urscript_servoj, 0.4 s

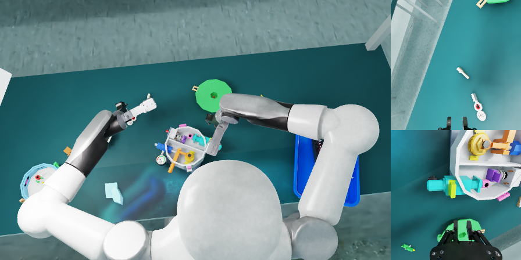R joints 113 25 -126 -95 11 -3 47, 451 -46 160, 20 20 -96, 37 89 26, 18. L joints -66 60 80 -91 -19 41 -23, 568 309 126, 63 -5 -77, -73 -36 -58, 23. Camera 8 51 1260, 36 -2 -93, -9 -100 -1
servoj([1.9755, 0.4320, -2.2050, -1.6590, 0.1950, -0.0544, 0.8184]) # right
rq_move(190) # right
servoj([-1.1437, 1.0509, 1.3959, -1.5950, -0.3260, 0.7081, -0.4053]) # left
rq_move(172) # left

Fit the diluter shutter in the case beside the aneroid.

servoj([-1.1355, 0.9892, 1.3285, -1.3973, -0.5155, 0.6817, -0.5423]) # left
rq_move(174) # left
